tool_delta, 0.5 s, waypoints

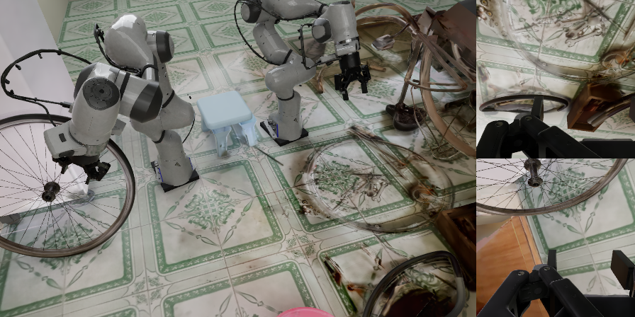R -468 640 652, -52 83 18, 83 54 -11, 62. L 405 756 1131, 21 88 -42, 88 1 47, 89. Camera 1160, -4 68 73, 100 6 0

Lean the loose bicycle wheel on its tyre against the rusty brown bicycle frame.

R499385548545552534501
